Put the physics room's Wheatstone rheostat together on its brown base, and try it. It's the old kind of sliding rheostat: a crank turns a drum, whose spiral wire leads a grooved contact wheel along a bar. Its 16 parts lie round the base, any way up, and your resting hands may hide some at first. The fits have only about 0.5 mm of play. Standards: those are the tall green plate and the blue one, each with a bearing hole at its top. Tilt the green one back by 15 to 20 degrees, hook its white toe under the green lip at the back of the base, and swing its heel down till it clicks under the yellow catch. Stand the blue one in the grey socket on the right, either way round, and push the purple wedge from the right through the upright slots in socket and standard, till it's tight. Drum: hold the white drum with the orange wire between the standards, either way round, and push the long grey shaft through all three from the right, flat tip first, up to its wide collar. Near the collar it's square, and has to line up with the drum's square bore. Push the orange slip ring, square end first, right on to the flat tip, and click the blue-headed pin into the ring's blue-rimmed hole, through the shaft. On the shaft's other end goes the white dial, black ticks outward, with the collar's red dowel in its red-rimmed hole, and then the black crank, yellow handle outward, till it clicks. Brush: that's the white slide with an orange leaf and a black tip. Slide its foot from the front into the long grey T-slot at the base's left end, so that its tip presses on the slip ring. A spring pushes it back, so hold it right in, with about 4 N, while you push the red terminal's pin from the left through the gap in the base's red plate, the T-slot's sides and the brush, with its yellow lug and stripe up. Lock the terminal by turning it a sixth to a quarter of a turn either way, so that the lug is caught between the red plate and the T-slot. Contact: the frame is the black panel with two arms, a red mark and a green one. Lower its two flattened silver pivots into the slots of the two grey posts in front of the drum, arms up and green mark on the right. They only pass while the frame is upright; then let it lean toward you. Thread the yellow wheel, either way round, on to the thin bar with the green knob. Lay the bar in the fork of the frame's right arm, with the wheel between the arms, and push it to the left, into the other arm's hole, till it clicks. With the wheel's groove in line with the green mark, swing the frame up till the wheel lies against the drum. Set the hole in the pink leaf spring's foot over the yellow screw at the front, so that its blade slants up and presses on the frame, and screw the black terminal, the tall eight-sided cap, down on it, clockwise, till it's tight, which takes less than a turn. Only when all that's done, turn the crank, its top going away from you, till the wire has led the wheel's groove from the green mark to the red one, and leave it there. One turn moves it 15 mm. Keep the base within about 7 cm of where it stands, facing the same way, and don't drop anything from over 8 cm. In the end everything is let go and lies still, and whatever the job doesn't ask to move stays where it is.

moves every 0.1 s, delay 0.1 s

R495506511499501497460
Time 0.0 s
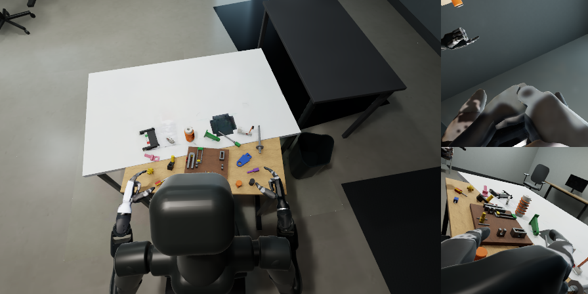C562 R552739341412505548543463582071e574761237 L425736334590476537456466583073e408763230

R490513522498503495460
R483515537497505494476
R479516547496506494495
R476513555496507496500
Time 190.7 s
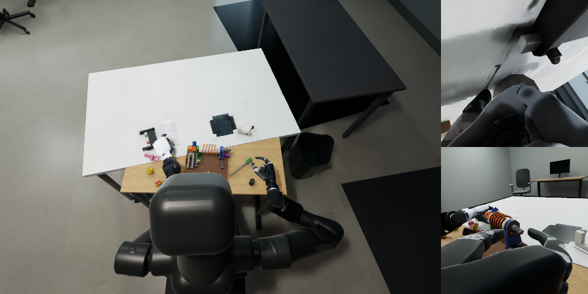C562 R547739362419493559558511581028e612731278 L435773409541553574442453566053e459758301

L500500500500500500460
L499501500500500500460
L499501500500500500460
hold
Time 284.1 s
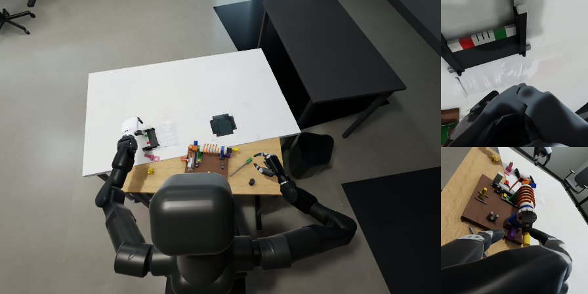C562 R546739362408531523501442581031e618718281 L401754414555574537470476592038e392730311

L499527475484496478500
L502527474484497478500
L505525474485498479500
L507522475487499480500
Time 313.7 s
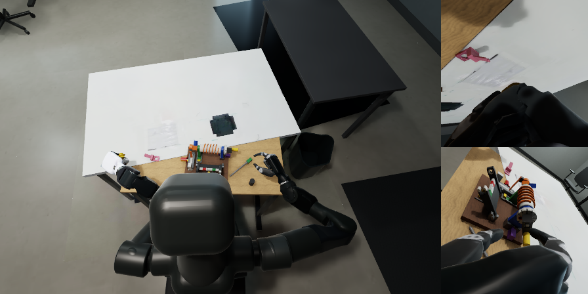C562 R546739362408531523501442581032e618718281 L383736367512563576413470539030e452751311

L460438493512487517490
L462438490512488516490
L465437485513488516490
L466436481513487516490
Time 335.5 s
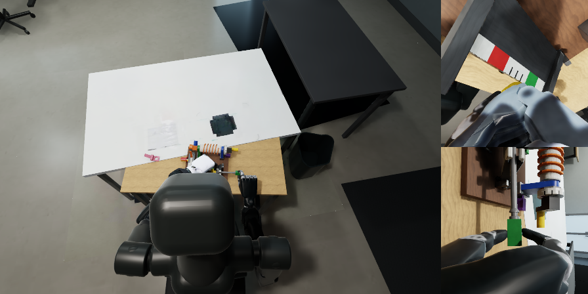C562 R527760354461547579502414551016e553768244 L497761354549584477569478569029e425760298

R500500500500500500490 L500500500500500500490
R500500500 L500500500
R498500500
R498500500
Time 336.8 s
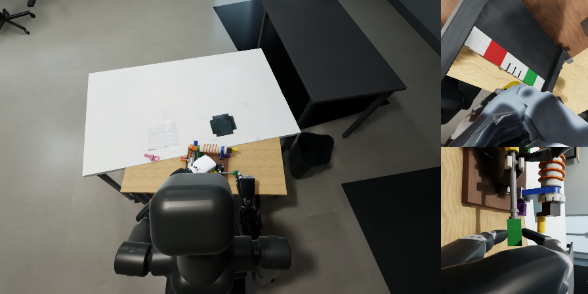C562 R524760354460547579502414551016e550768243 L498761353547585477570480569032e425759300

R494500500 L498500502
R494500500
R493500500
R492500501
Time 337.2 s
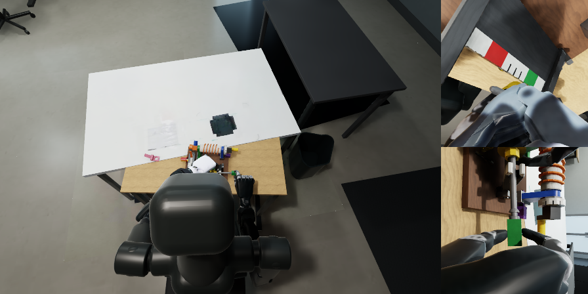C562 R522761354460547579502414551016e547768243 L498761353547585477570480569032e425759300

R493500501
R493500501
R493500500
R493500500
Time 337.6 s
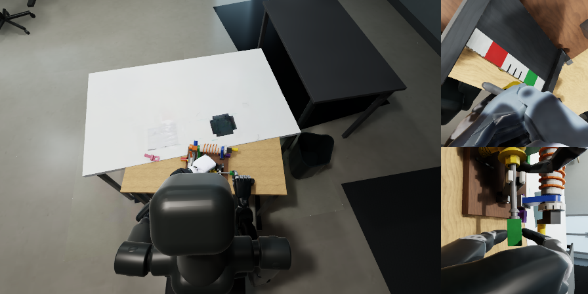C562 R520761354460547579502414552016e545768243 L498761353547585477570480569032e425759300

R493500500
R492499501
R493500501
R495499501
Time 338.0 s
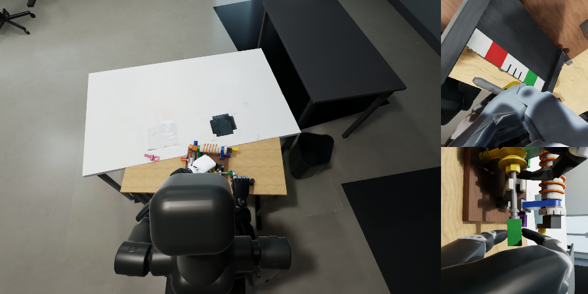C562 R517761354460547579502414552016e544768244 L498761353547585477570480569032e425759300

R498499500
hold
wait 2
R499499500500503501490 L500500501
R498499500500505501490 L501499501
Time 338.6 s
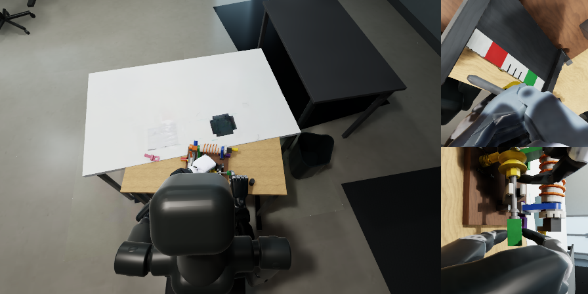C562 R516761354460547579502414552016e542768244 L498761353547585477570480569032e425759300

R495500500500504502490
R494500500
R496500500
R496500501
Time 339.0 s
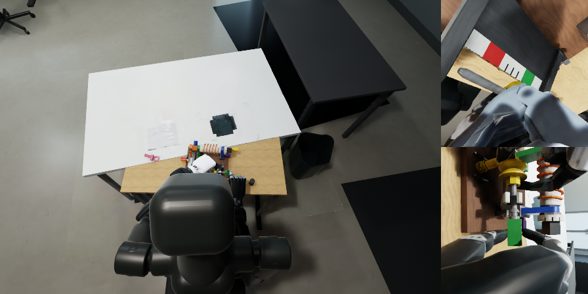C562 R513760354462546580505414552016e538768244 L498760354547586478570480569032e425759300

R496500501
R496500501
R497500501
R496500500
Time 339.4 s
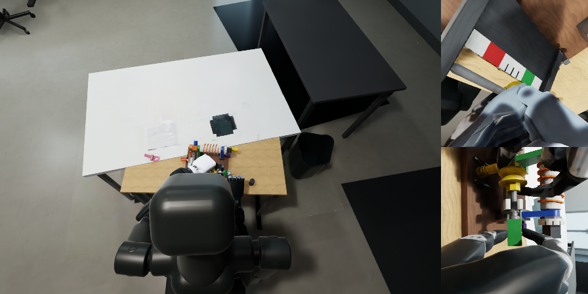C562 R512760354463546580505414552016e537768244 L498760354547586478570480569032e425759300

R495501500
R493501500
R493501501
R491500501
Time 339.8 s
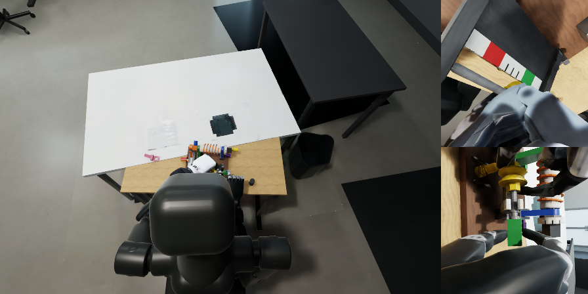C562 R512760354464546581506414551016e536768244 L497760354547586478570480569032e425759300

R500500500500500500490
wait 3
R501500500 L500499500
R502500500500499501490
R502500500500499503490
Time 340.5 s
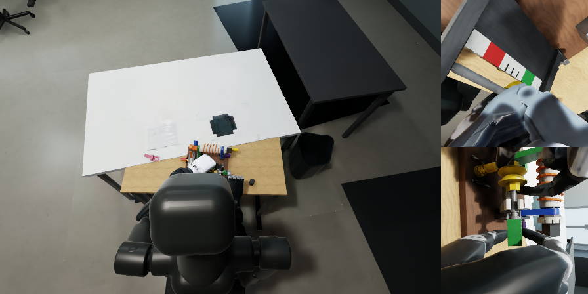C562 R512760354465546581506414551016e535768244 L497760354547586478570480569032e425759300

R502501500500499503490
R500501500
R498499500
R497499500
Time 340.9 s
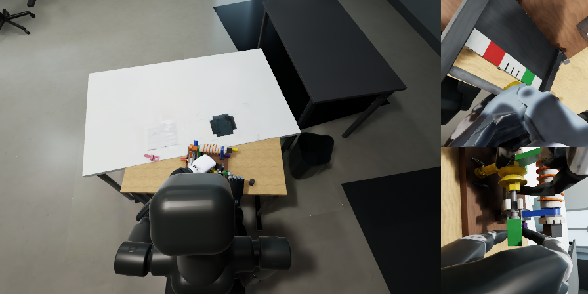C562 R512761354462545581508415552016e536768244 L498760354547586478570480569032e425759300

R496500500
R495500500
R493500500
R492500501
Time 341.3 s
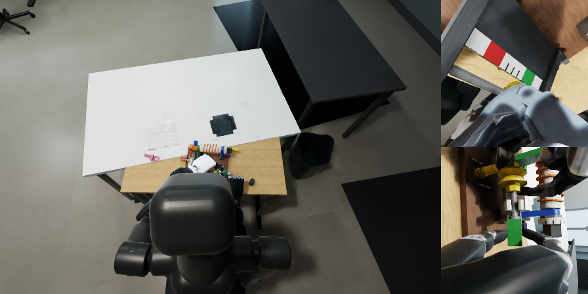C562 R512760354463545581508415551016e535768244 L498760354547586478570480569032e425759300

R491500501
R490500500
R489500500
R488501500
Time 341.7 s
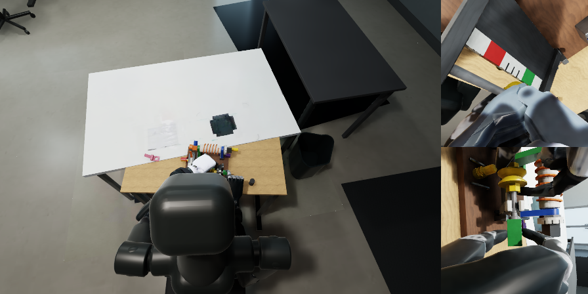C562 R512760354465545582509414551016e534768244 L497760354547586478570480569032e425759300

R487501500
R500500500500500500490
hold
hold
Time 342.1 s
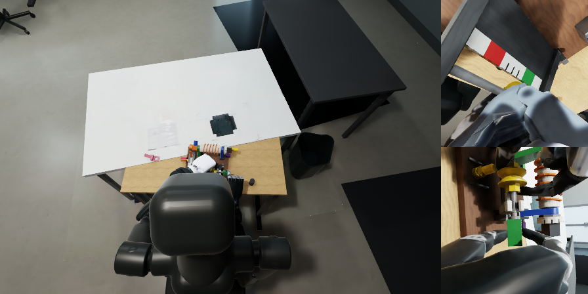C562 R512760354465545582509414550016e533768244 L497760354547586478570480569032e425759300

hold
R496500500
R493500500
R492500501
R491500501
R492501500
R492501499
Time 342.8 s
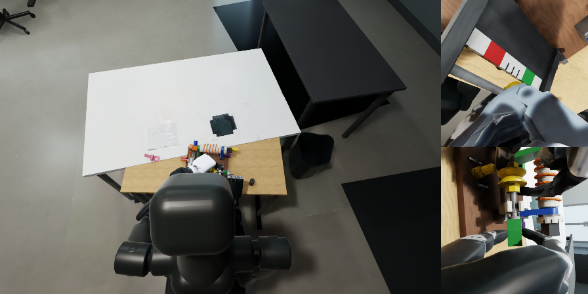C562 R512760354466545583509414550016e533768244 L497760354547586478570480569032e425759300

R492500499
R492499499
R492499500
R492498500
R492499501
R492500502
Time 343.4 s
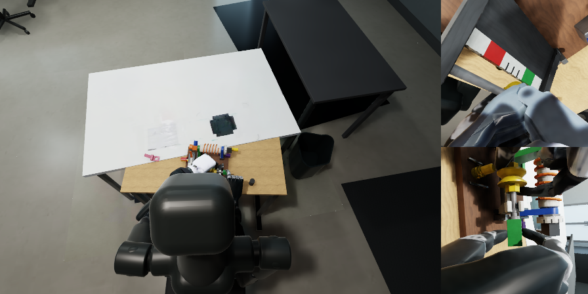C562 R512760354466545583509414550016e533768244 L497760354547586478570480569032e425759300

R492500501
R492500500
R492500500
R492500500
R492500500
R492500500
R492500500
R492500500
R492500500
R492500500
R493500499 L502499500
R495501498 L503499500
R495501499 L504500500
R495500499 L505500499
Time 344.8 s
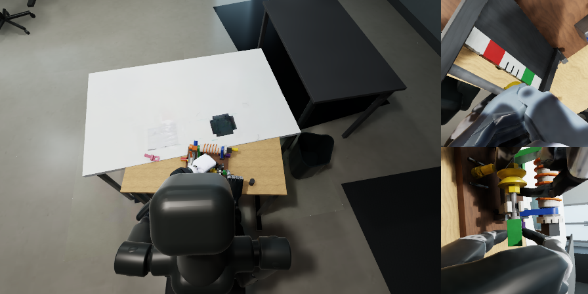C562 R511760354466545583509414550016e533767244 L498760354547586478570480569032e425759300

R496500499 L504499500
R498500500 L502499501
hold
hold
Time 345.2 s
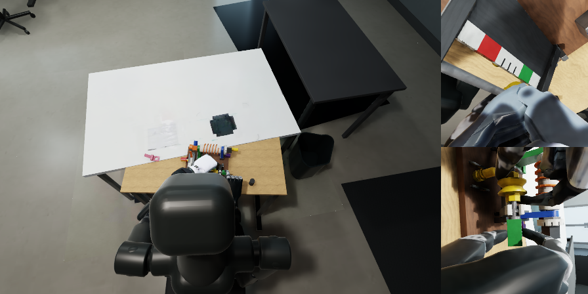C562 R510760354465545582508414551016e533767244 L499760353547585477570480569032e426759301

hold
L499499501
L499499501
hold
L498499501500500500495
L497499501500500500495
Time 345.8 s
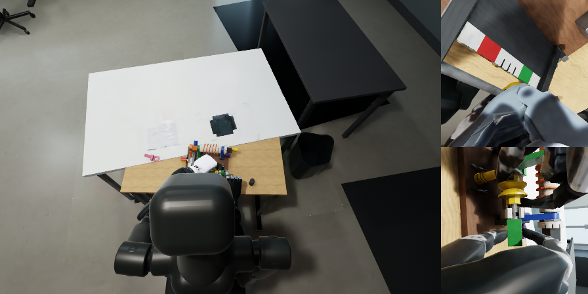C562 R510760354464545582508414551016e533767244 L499760353547585477570480569032e426759301

L496499501
L495500501
L496500501
L496500501
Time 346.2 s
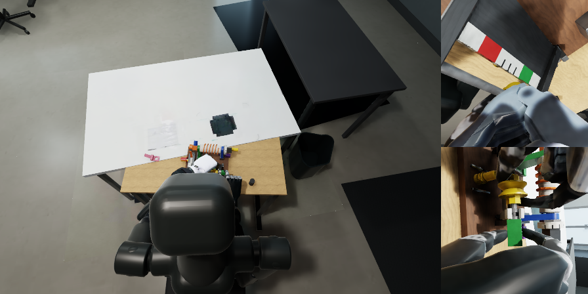C562 R509760354464545582508414551016e533767244 L499760353547585477570480569031e426759301

L497500501
L497500501
L497500501
L497500501
L498500501
hold
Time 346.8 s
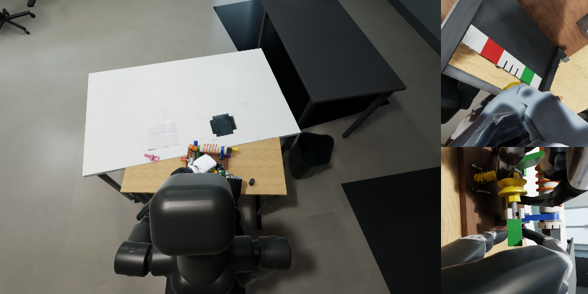C562 R509760354464545582508414551016e533767244 L498760353547585477570480569031e425759301

hold
hold
L500500500500500500528
L501499500500500500528
L500500499500500500516
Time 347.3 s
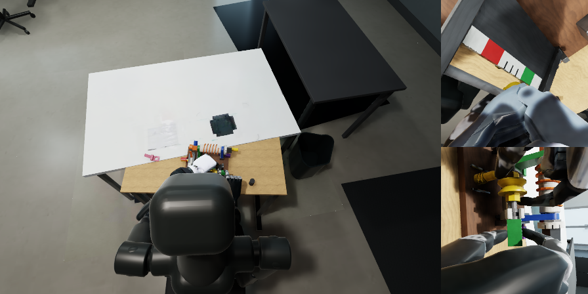C562 R509760354464545582508414551016e533767244 L498760354547585477570480569046e425759301

L499500498500500500505
L497495499
L494490502
L491482504
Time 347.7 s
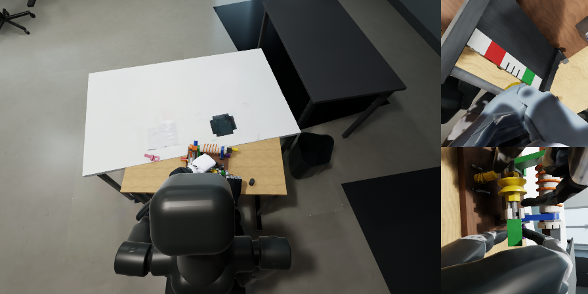C562 R509760354464545582508414551016e533767244 L497759354547585477570480569048e424758302

L488476506
L477476511501500498500e476483514
L465478515501499497500e465482509
L446487521501495496500
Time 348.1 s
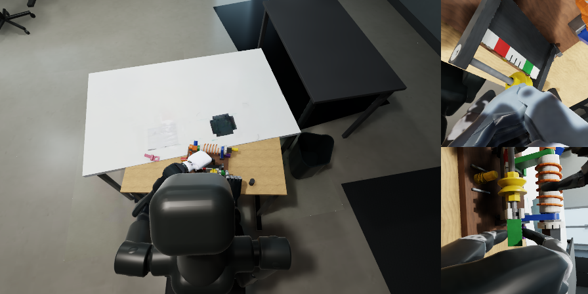C562 R509760354464545582508414551016e533767244 L489750356550583475569479569048e417754304

L437493521500494494500
L431498518499493494500
L429501514498492496500
L429498509497491496500
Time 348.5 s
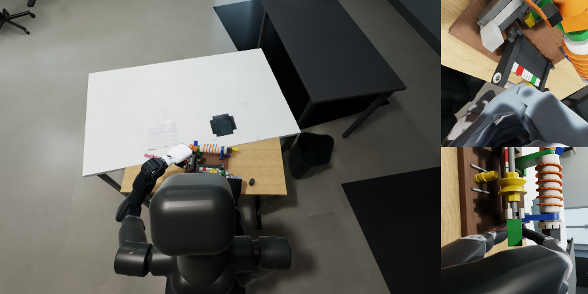C562 R509760354464545582508414551016e533767244 L466745363559578480562471573048e401750299

L430496506497492495500
L435496501498493494500
L440497498498494493500e462485470
L453498495498495493500e468487473
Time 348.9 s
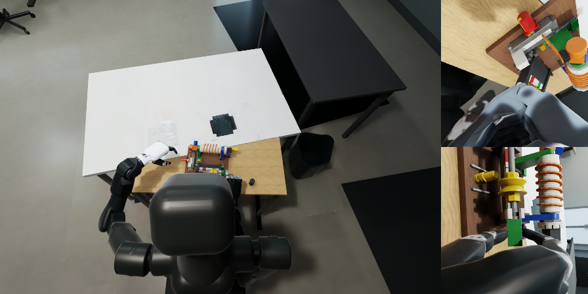C562 R509760354464545582508414551016e533767244 L444741364569571484553466577048e388746290

L460500495498495495500
L472500494499497496500
L480500495499498496500
L489501497
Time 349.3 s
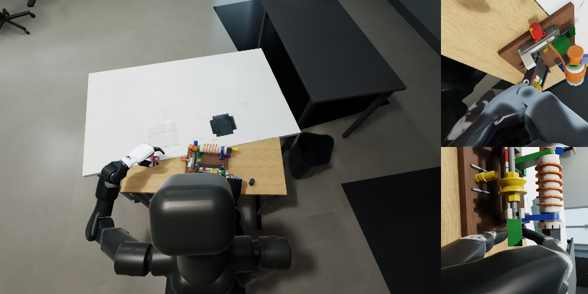C562 R509760354464545582508414551016e533767244 L432740362574566487548463580048e381743283

L496502499e494496495
L500502499e496497497
L501503498
L501502499
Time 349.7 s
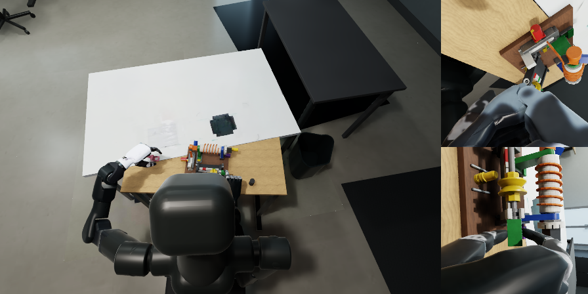C562 R509760354464545582508414551016e533767244 L430739362574566488547462580048e379742282

L502502499
L502502499
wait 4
R499498502
R499496505
R499492510
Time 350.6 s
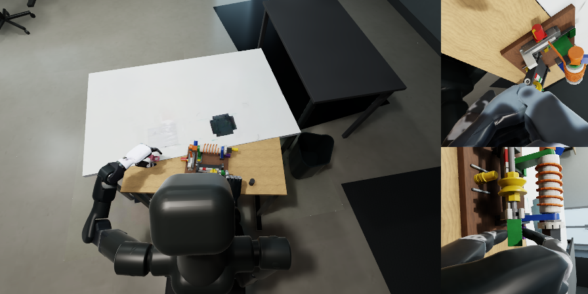C562 R509760355464545582508414551016e533768245 L431740362574566487547463580048e379742282

R499489513
R499488516
R500489517
R500490519
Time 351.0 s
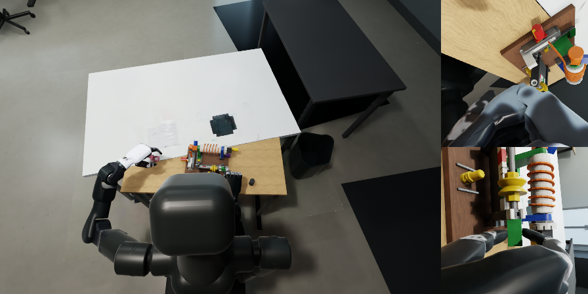C562 R510756359464545582508414551016e532768249 L431740362574566487547463580048e379742282

R499492519
R499494519
R499496520
R499498520
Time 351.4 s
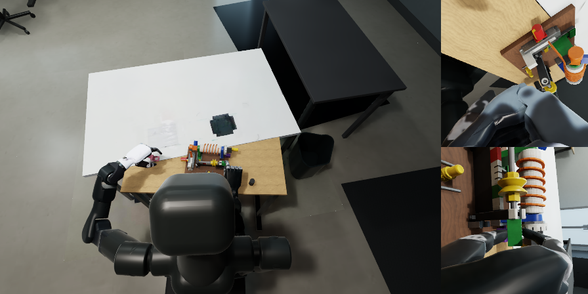C562 R510754366464545582508414550016e532769256 L431740362574566487547463580048e379742282

R500499520
R500500516
R499501513
R499501510
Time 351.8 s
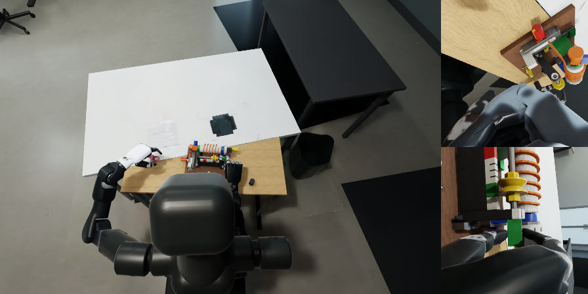C562 R510755372465545582508414551016e533769261 L431740362574566487547463580048e379742282

R499502509
R498502507
R498502506
R499501504
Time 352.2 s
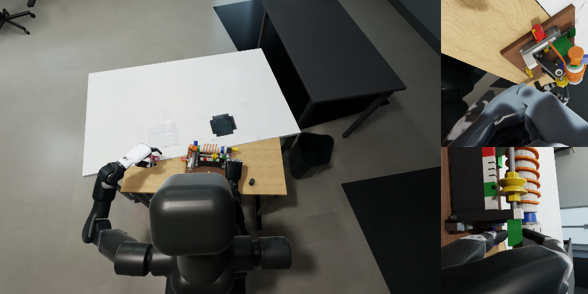C562 R511756375465545582508414551016e533769264 L431740362574566487547463580048e379742282

R499500502
hold
hold
R498500500500500500528
R498500500500500500528
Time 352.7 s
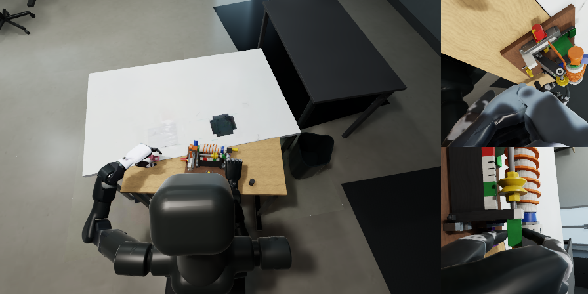C562 R511756375465545582508414551018e533769265 L431740362574565487547463580048e379742282

R498502499500500500518
R499503499500500500505
R503502499
R506501498
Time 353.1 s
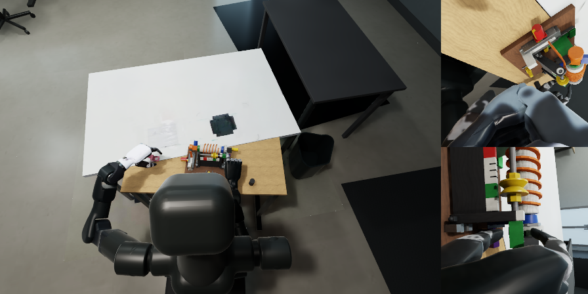C562 R510756375464545582508414551033e533769265 L431740362574565487547463580048e379742282

R506501499
R508501499
R508501499
R508501498
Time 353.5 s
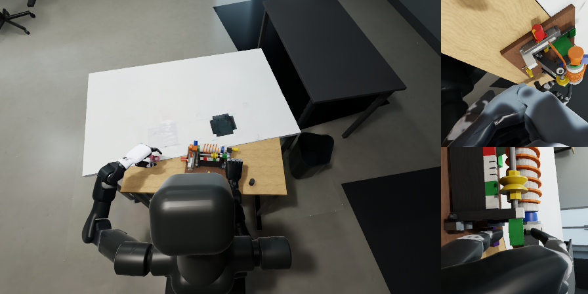C562 R512756375464545582508414550033e534769265 L431740362574565487547463580048e379742282

R508502498
R509502498
R508502499
R508502499
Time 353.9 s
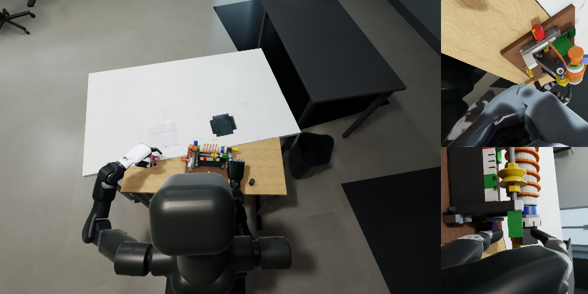C562 R514756375464544582508414550033e536769264 L431740362574565487547463580048e379742282

R508502499
R508502498
R508502498
R509502498
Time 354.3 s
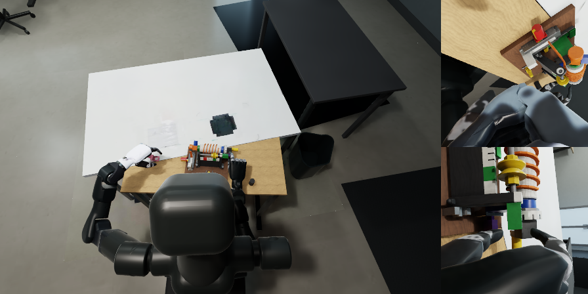C562 R516756375464544582508414550033e537769264 L431740362574565487547463580048e379742282

R508502499
R505502499
R503502499
R502502499
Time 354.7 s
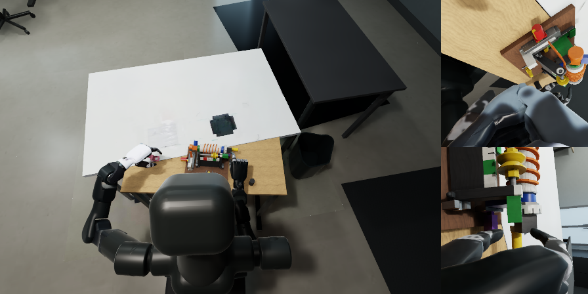C562 R518756374464545582508414550033e538770264 L431740362574565487547463580048e379742282

R502502499
R502502499
hold
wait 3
R507499499 L504512506500499508492
